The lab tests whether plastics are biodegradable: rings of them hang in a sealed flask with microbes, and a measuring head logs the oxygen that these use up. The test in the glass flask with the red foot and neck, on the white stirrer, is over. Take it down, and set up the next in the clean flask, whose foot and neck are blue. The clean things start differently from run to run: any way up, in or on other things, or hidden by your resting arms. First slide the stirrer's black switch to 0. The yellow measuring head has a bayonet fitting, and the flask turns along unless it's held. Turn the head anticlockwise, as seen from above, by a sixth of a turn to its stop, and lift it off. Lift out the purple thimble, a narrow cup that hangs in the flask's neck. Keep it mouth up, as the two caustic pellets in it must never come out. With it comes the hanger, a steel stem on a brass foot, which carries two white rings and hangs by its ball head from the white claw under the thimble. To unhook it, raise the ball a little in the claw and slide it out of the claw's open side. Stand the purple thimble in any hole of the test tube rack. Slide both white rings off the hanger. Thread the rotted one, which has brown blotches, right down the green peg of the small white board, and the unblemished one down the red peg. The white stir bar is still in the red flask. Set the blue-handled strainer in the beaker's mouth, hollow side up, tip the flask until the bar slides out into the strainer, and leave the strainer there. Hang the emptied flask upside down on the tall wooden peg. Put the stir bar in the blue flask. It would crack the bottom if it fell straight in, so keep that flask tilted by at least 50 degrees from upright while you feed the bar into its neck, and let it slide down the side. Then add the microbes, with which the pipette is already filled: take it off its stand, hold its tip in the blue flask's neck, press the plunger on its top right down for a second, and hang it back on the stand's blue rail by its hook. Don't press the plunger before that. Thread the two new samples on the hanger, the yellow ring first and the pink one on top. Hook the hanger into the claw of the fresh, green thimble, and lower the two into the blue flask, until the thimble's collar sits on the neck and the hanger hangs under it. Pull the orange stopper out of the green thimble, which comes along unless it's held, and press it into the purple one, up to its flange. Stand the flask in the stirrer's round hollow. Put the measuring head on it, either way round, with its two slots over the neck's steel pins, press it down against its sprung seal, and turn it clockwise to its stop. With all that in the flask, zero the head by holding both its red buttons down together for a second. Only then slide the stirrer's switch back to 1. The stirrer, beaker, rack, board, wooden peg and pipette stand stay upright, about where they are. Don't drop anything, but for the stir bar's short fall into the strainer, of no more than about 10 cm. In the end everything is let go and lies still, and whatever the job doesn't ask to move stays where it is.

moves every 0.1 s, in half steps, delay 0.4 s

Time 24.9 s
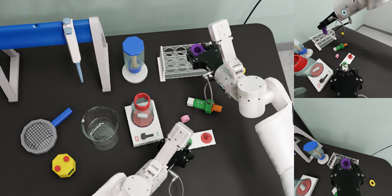C566 R535719383462548579590500543039e592686257 L527736321551558563578500437023e434706227

R500536500 L503520506
R500522498 L498532500e491496507
R502508498 L498540498e491496507
L494544500
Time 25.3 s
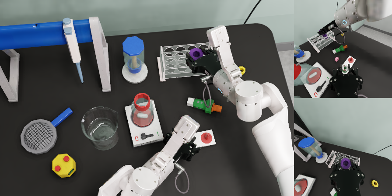C566 R535726383462548579590500543039e591687257 L531737325552557564578500437023e437705230

L496544500
L496526500
L498512498
hold
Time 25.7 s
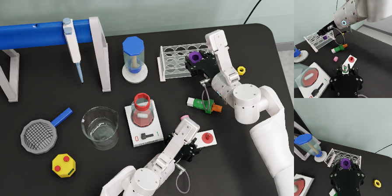C566 R535729383462548579590500543039e590688257 L531744325552557564578500437023e436704231

hold
R500500500500500500518 L500502498500500500518
R500502500500500500518 L498502498500500500518
R500502500500500500514 L498502498500500500514
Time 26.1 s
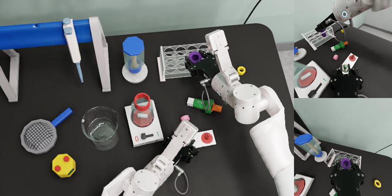C566 R535729383462548579590500543039e590688257 L531747326551558564578500437023e437704231

hold
hold
hold
hold
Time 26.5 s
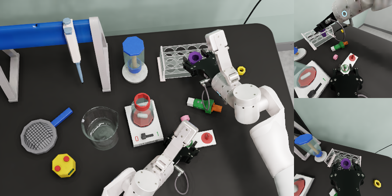C566 R535729383462548579590500543055e590688257 L531747325552558563578500437039e436705231

R505482492 L498476498
R507464483 L495452494
R530446478496508500500 L485422489
R548440476492518499500 L475410482
R581462489486534497500 L447414456502496498500
R606490499482548495500 L423426432502494498500
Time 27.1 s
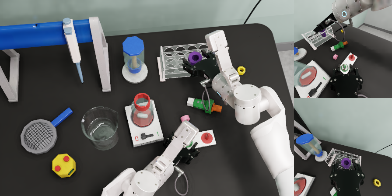C566 R535726381462549579590500544055e592688255 L531743324552558563577500437040e435705230

R610526501486538497500 L412488419500494500500
R602546502490522499500 L412536419500494500500
R604570503494512498500 L442568449
R596572504 L477566482
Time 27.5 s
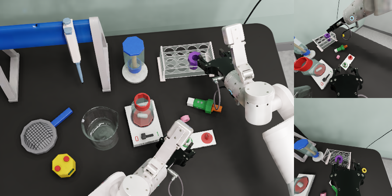C566 R552720379483558580598500521055e596688252 L521727315550558564579500438040e427705223

R560570503 L496538498
R528560506 L496516498
R500530506
R498508504
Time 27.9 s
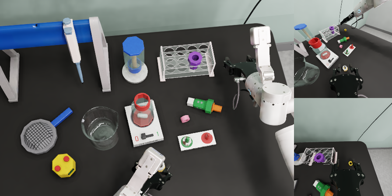C566 R571731379490560579599501512055e597688250 L510735306549557566580500440040e416706212

R498496504
R498496502
hold
hold
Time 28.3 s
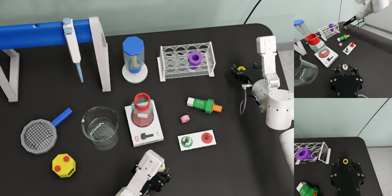C566 R574739380492561579599500511055e598688250 L510737305549558566580500440040e416706211

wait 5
L505524506
L509548511
L511552509
L511542507
L508522505
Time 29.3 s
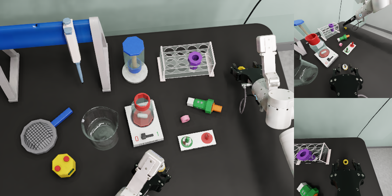C566 R574739380491561579599500511055e597688250 L510739306549557566580500441040e416706211

L506508500
L506498500
L506498498
L504498498
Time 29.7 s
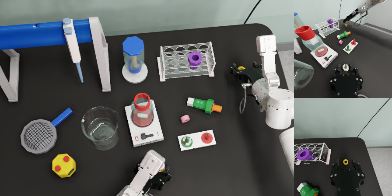C566 R574739380491561579599500511055e597688250 L511747308548558566580500441040e418706212

L504498498
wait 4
L500500500500498500473
L500500500500498500473
L500502500500500500482
L500502500500500500491
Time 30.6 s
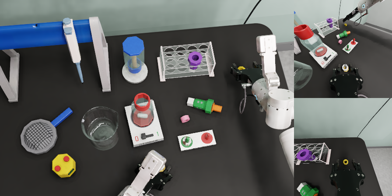C566 R574739380491561579599500511055e597688250 L511747308549558566580500440040e418706212

L498502500500500500491
L498502500500500500491
L500488498
L500474498
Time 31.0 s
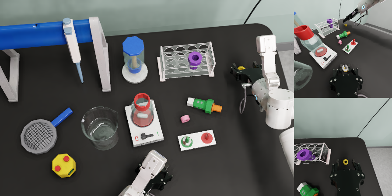C566 R574739380491561579599500511055e597688250 L512747308548557566581500441023e418706212

L500460500
L498456500
L498446502
L498438504
L509430513502506498490
L522428520502512498490
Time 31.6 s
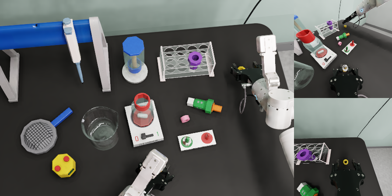C566 R574739380491561579599500511055e597688250 L512741307549558566580500440023e418706213

L558458547502536498490
L591488570502558498490
L591510586504564504490
L591514588504564504490
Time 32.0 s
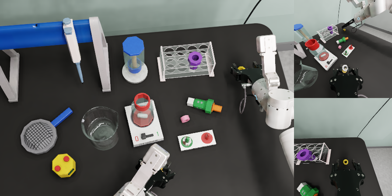C566 R574739380491561579599500511055e597688250 L514730308551558563578500437023e419704220

L565528566504538504490
L539538543504512504490
L523530510
L510508503
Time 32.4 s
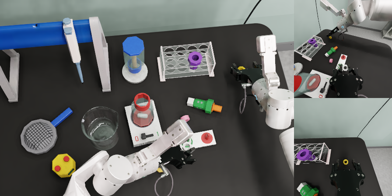C566 R574739380491561579599500511055e597688250 L534730320576557533541498409023e423695241

L502496502
hold
hold
hold
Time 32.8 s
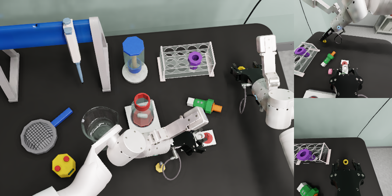C566 R574739380491561579599500511055e597688250 L539735325576558530536500407023e430689251

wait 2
R502514504500504500483 L514502505
R501528508500510500483 L527506510
R499538512500512502488 L535508511
R499540512500512502500 L535510511
R501534510498508500500 L520516506
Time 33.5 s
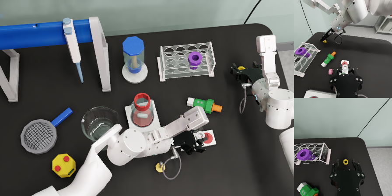C566 R574739381492561579600500510050e596689251 L540735326576558530536500407023e432689252

R497530508 L506522502
R500514506 L498534502
R500506500 L498544496
L498546496
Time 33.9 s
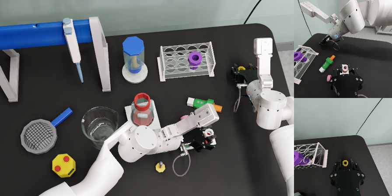C566 R575747383498561579600500502038e592690253 L547737327577557530536500407023e438688253

L498546496e510498503
L498528496e506496504
L496512500
hold
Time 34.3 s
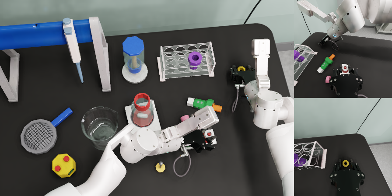C566 R574748384498561579600500502038e590690254 L546743328576557530536501407023e440689253

hold
R500502500500500500475 L498502502500500500514
R500500500500500500475 L498502502500500500514
R500500500500500500483 L500502500500500500511
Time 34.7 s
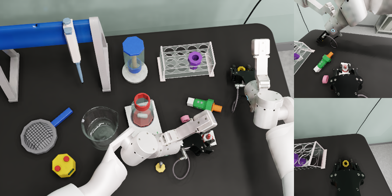C566 R575748384498561579600500502038e590690254 L546747327576558529536500407023e441689253

R500500500500500500491
R500500500500500500491
R500500500500500500491
hold
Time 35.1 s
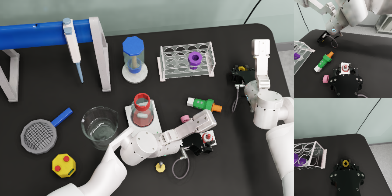C566 R575748384498561579600500502023e590690254 L546747328576558529536500407035e440688253

R500482500 L496478498
R500464500 L492454497
R484444477502492500490 L476426500500498500500
R466436453502484500490 L464414501500496502500
R446450421500472500490 L424424502497492508500
R432466402500464500490 L392438499495488512500
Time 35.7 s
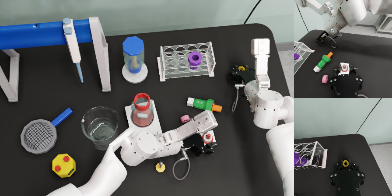C566 R574745383498561579600500502023e593690252 L546743326576558529535500406036e437688253

R427478392500462500490 L367448501493486513500
R427478392500462500490 L368446497493486513500
R427476392500462498490 L366448499493484513500
R429476392500462498490 L368448497493484513500
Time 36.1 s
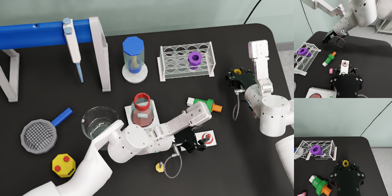C566 R564735369483561578598500521023e602689244 L532730325571563530540498408036e425685252

R427476392500462500490 L366448497493484513500
R427476392498462500490 L366446497493486513500
R425478389498460500490 L366448497493486515500
R425476391500460500490 L366450499493484515500
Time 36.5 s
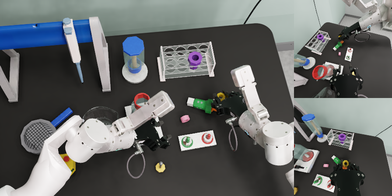C566 R548730348463561570589500547023e613684233 L506721323561572532550497413036e408680248

R427484392500462498490 L365462505493484515500e434430473
R425488389500462498490 L361474511493484515500e438424473
R424500395500462500490 L361508527495484518500
R428510404500464500490 L371536536493484515500
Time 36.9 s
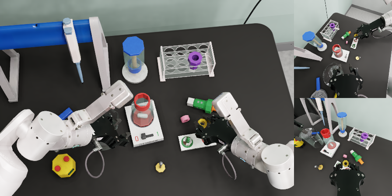C566 R533725326445561557572500569023e620677227 L479711322550580532558496419036e394671242

R452530446498480500490 L390570543491488511500
R471542486500494502490 L403586554493490509500
R490528505 L418598551493490509500
R496510502 L428596550493490507500
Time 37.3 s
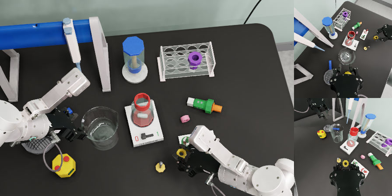C566 R518725304433562541551500586023e622674226 L454712326538587532566499425036e386662239

L459580533496494504500
L485566515
L500538502
L498516498
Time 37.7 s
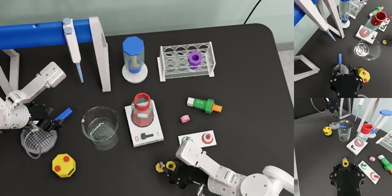C566 R514730303431561539549500587023e621676226 L436730337531590531571500429036e388661241

Le500492504
Le500492504
L496498502
L496498502
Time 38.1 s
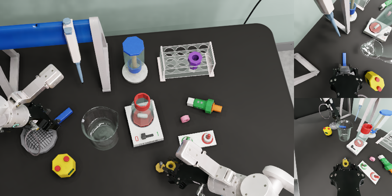C566 R514730303431561539549500587023e620676226 L434738339530590531572500430036e391663244

hold
hold
hold
hold
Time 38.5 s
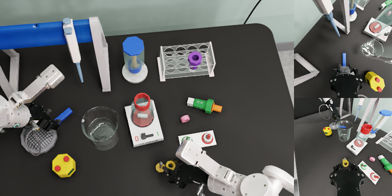C566 R514730303431561539549500587023e620676226 L435738339530590531572500430036e391663244

hold
hold
hold
R488502505 L502524504
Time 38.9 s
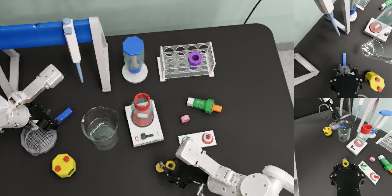C566 R514730303431561539549500587023e620677227 L435739339530590531572500430036e391663244

R477504512 L503552506500502502500
R471504514 L506562502
R471502516 L508554501
R483508511 L504530500
R496514506 L504514496
R502522500 L504502498
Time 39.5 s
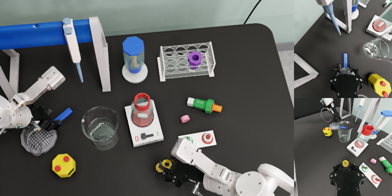C566 R510731305431561538549500587023e618680228 L435746340529591531571501430036e393665245

R500522498 L504502500
R500530498 L504502500
R500534498
R500542498
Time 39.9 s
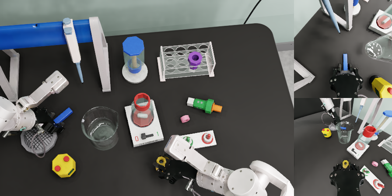C566 R508733306431561539549500587023e615683230 L435749340529591531571501430036e394667246

R500544498
R500542496
R500538496
R500524498
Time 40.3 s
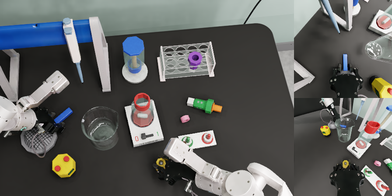C566 R508739306431561539549499587023e614684229 L435749340529591530571501430036e395667246

R502510498
hold
hold
R500500498498500498516 L500500500500500500472
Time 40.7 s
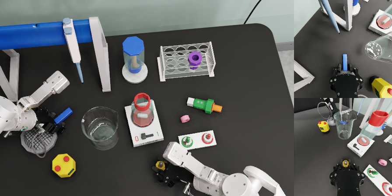C566 R508746306431561539549500587023e613686229 L435749340529591530571501430036e395667246

R500500498498500498516 L500500500500500500472
R500498500500500500512 L500500500500500500482
L500500500500500500491
L500500500500500500491
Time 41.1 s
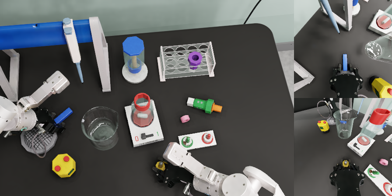C566 R508746306431562538549500587025e613686229 L435749340529591530571501430027e395667246

L500500500500500500491
hold
R508480497 L500488500
R515460491 L500478500
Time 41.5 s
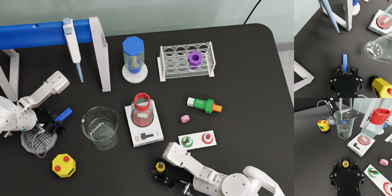C566 R508746306431562538549500587037e613685229 L435749340529591530571501430018e394666246

R519430493493500507500 L500446502
R517414493485502513500 L498422502504502500490
R504408504470504526500 L516400497528518502490
R487410511457502537500 L533394487548530504490
R484412523455504540500 L542394473556538505490
R482412525454506542500 L545398470556540507490
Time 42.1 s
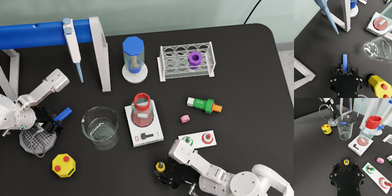C566 R511734303428561534549509587037e616682229 L436741339529591530571501429018e391664243

R482414523452506542500 L545400470556538507490
R482414523453506540500 L545400470558538507490
R482414523453506540500 L543400467556538507490
R482414521452506542500 L543402467556538507490
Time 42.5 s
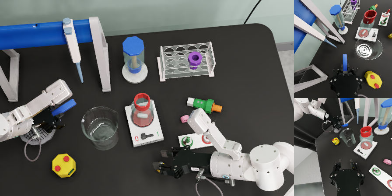C566 R507716304413546517542551575037e615682232 L444720337537576554550532420018e381659232

R482416519450506542500 L542400471556538505490
R480418518450506542500 L543402469556538505490
R470422518455504538500e490498521 L542402471556538507490
R460428517457504535500e494492528 L542402471556538507490
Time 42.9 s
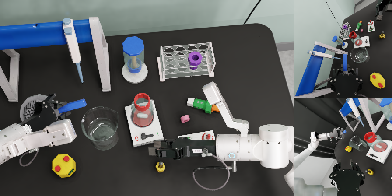C566 R503698307403522507522585548037e610686235 L454699331552552568525567430018e375655221

R451464510477502516500 L542422473558536505490
R444490503496500504500 L542442473558536505490e505520506
R464496501 L542494473552536504490e512536519
R486498501 L542526475552536504490
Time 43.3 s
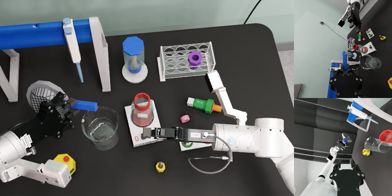C566 R498681310400495507496599514037e605690238 L464679325570526566505591458018e374653216

L532542481538528503490
L523534488524520500490
Re506492504 L510516495512508499490
Re506492504 L504506500
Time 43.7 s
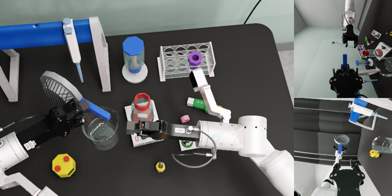C566 R491680311401493507494599512037e603690241 L473675319586505551494600501018e375657218

hold
hold
hold
hold
